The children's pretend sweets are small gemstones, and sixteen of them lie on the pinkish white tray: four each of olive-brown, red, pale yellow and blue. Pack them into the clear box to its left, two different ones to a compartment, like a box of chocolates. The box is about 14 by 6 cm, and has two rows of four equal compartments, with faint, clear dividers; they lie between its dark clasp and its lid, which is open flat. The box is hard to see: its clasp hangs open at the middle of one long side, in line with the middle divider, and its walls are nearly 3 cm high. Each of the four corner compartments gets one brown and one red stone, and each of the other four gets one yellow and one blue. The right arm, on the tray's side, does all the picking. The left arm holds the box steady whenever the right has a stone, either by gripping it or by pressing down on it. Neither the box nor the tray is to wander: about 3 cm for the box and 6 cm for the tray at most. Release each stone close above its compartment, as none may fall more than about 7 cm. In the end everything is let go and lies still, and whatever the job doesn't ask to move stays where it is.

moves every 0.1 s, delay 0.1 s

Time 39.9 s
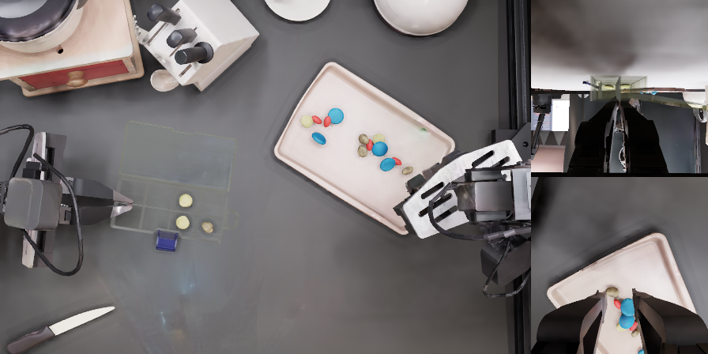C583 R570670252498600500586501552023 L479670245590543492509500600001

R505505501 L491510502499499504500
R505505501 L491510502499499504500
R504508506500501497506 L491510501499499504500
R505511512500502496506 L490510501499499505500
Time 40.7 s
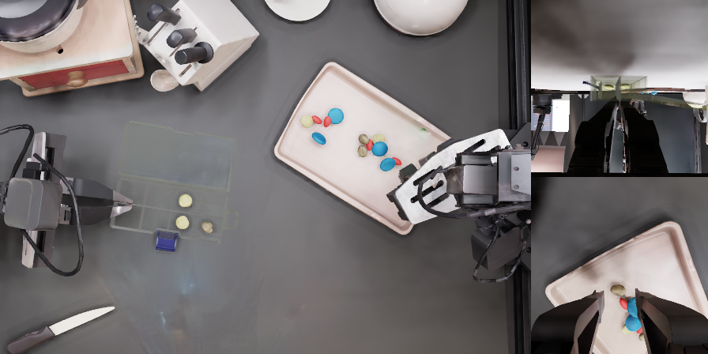C583 R570674256500600500586500551028 L479670245590543492509500600001

R506516501499501497500 L491509502499499504500
R506514501 L491510502499499504500
R506510501 L491509501500499504500
R507510501500501497500 L491509501500499504500
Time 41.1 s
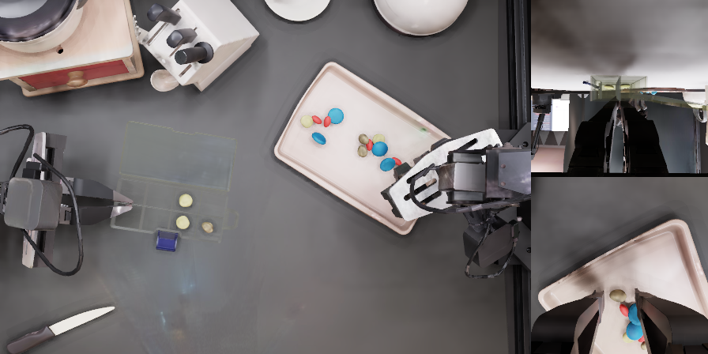C583 R569677256500600500586500551028 L479670245590543492509500600001

R506510501500502497500 L490510501499500505500
R506510501500501497500 L491510502499500505500
R506510500499501497500 L491510501500500505500
R506510501500501497500 L491510502500499505500
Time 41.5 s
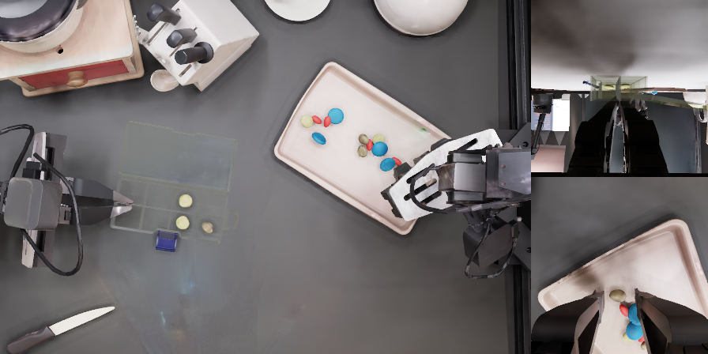C583 R569677256500600500586500550028 L479670245590543491509500600001

R506510501500501497500 L491509502500499504500
R506510501500501497500 L491510502499499504500
R506510500499501497500 L491510502499499504500
R507510501499501497500 L491509502500499504500
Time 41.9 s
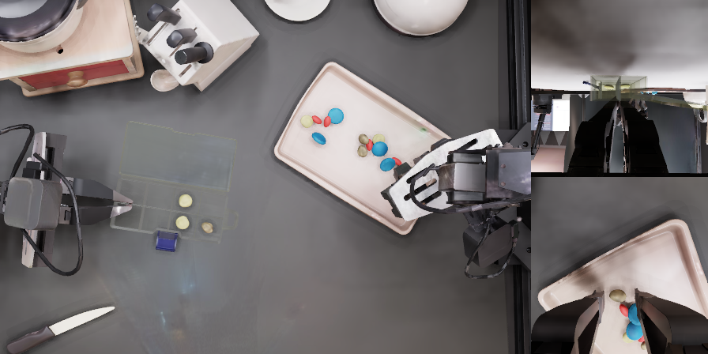C583 R569677256500600500586500550028 L479670245590543491509500600001

R506510501500501497500 L491510501500499505500
R507510501500501497500 L491510501499499504500
R506510501500501497500 L490510502499499505500
R506510501500501497500 L491510502500499504500
R507510500499501497500 L491509501500499504500
R507510500499501497500 L490510501499499505500
R507510501500501497500 L491510502499499505500
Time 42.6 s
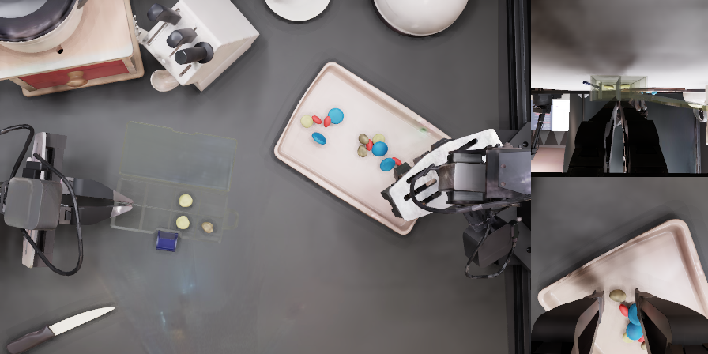C583 R569677256500600500586500550028 L479670245590543492509500600001

R507510501500501497500 L490510502500499505500
R506510501500501497500 L491510502500499504500
R506510500499501497500 L491510501499499504500
R506510500499501497473 L491510502500499504500
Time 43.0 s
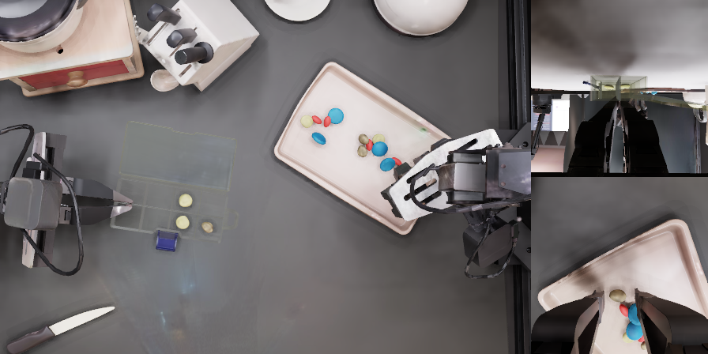C583 R569677256500600500586500550028 L479670245590543492509500600001

R507510501499501497473 L491509502499499504500
R509510502500501495485 L490510501500499505500
R511510503500501495488 L491509502500499504500
R511510503500501495488 L491509501499499504500
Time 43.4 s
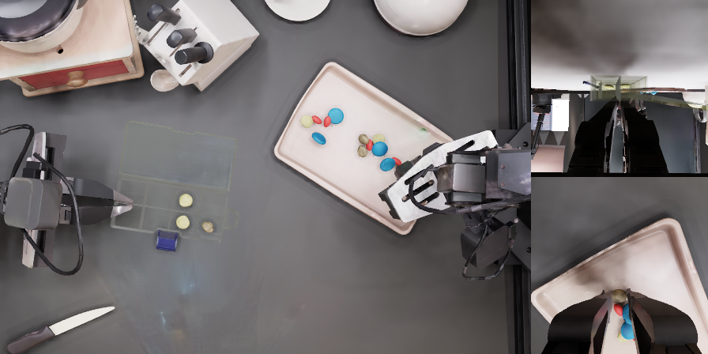C583 R568677255498600499586502550013 L479670245590543492509500600001

R511510503500501495488 L491510501500500505500
R511501503500501495490 L490511502500499505500
R511492503500501494490 L490510501499499505500
R502479501501501495490 L491510501499499504500
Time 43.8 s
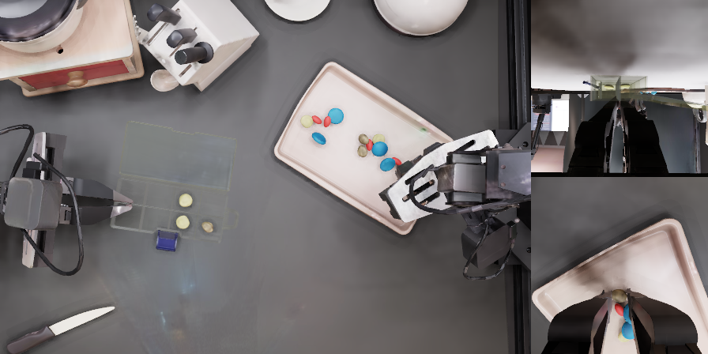C583 R569677256499600500586501551013 L479670245590543492509500600001

R489469499 L491510502500499504500
R466470494503501500490 L491509502500499504500
R447475489506501502490 L491509501499499504500
R435486486508501504490 L491510501500500505500
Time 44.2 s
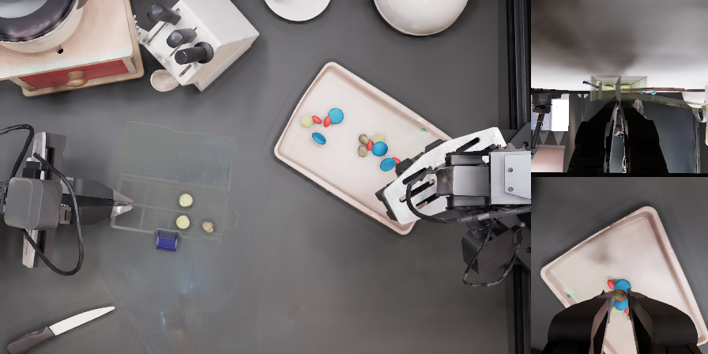C583 R562667255500600503587499549013 L479670245590543492509500600001

R430495486509500504490 L490510502500499505500
R428500486511500505490 L491509501499499504500
R428501486512501505490 L491510502499499504500
R428501486512500506490 L491510501499500504500
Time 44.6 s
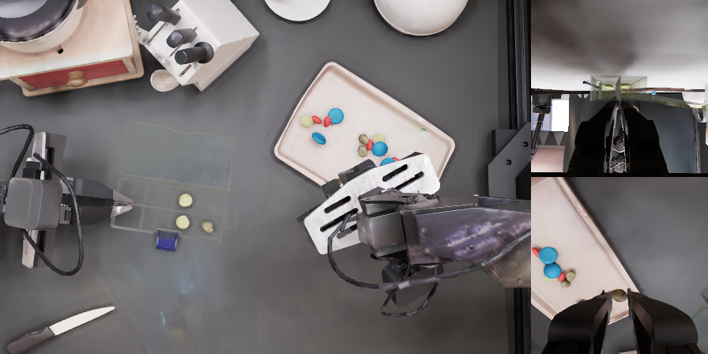C583 R538663251494599515588499547013 L479670245590543492509500600001

R427500487512500506490 L490510501500500505500
R436503489511501506490 L491509501500499504500
R445508490511501506490 L490511501499499505500
R461511493509500505490 L490510501499499505500
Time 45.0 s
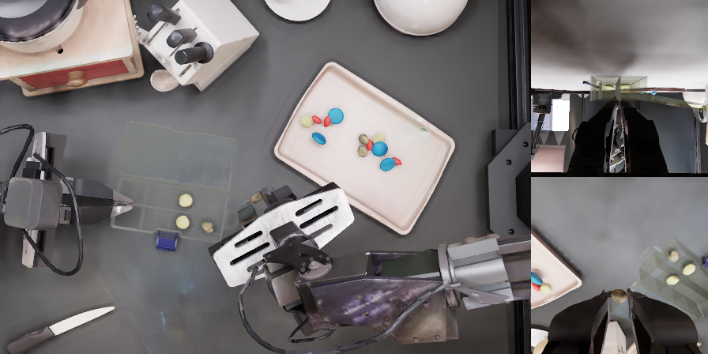C583 R514664246486595528589499546013 L479670245590543492509500600001

R472513495509500504490 L491509501499499504500
R481510497506500503490 L490510501500500505500
R486508497503499502490 L491510502500499505500
R492505498 L491510501500499504500
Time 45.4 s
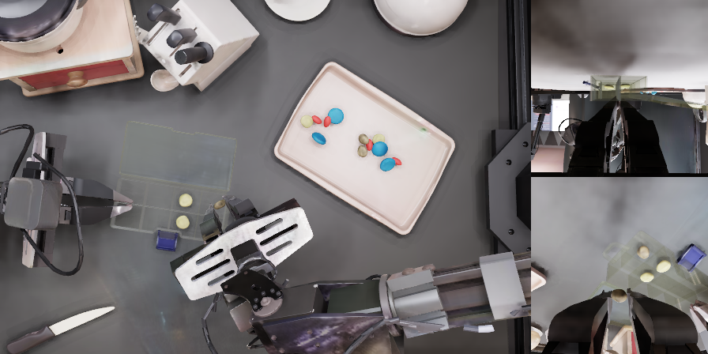C583 R505668245483591537589498546013 L479670245590543492509500600001

R495502499 L491510501499499504500
R497500500 L491510502499499504500
R497500499 L491510502499499504500
R498501499 L491509501500500504500
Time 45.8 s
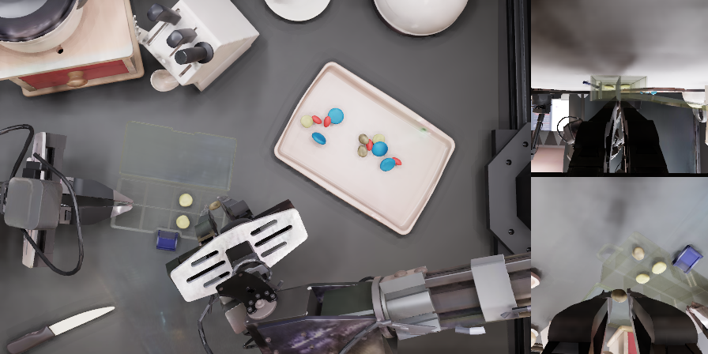C583 R504668245482591537589499546013 L479670245590543492509500600001

R498501500 L490510501500500505500
L491509501499499505500
R498501499 L491509501499499504500
L491510502500499504500
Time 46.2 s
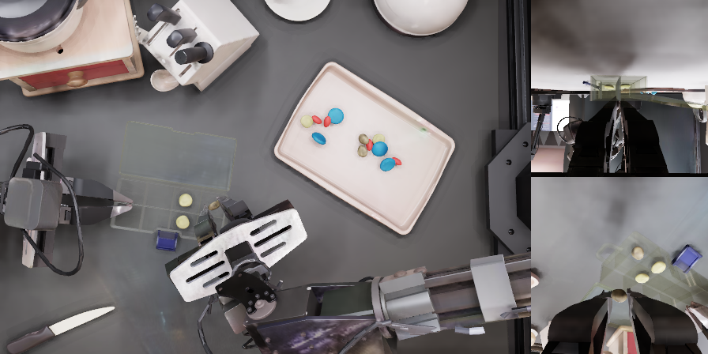C583 R504668245482591537589499546013 L479670245590543492509500600001

L491510501499499504500
L490510501499499505500
L491510501500500505500
L491510502500499504500
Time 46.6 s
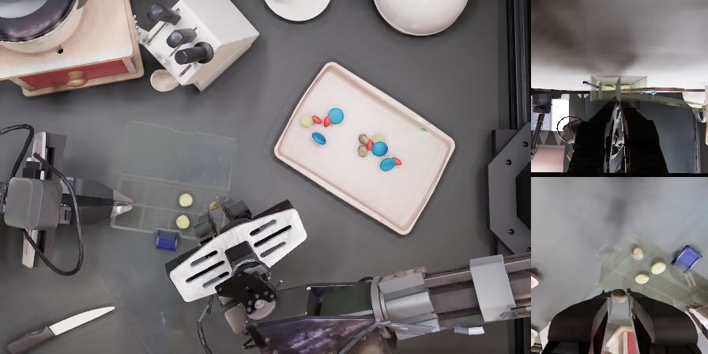C583 R504669245482591537589499546013 L479670245590543492509500600001

L491510501499499504500
L491509502499499504500
L491509501500500504500
L490510501500500505500
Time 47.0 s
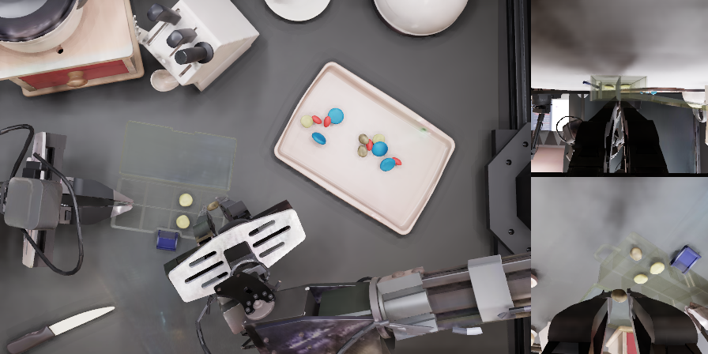C583 R503669245482591537589499546013 L479670245590543492509500600001

L491510501499499505500
R500499500500500500515 L491510501499499505500
R500499500500501500515 L491509501500500504500
R500500500500500500512 L491510501500499504500
L491510501499499504500
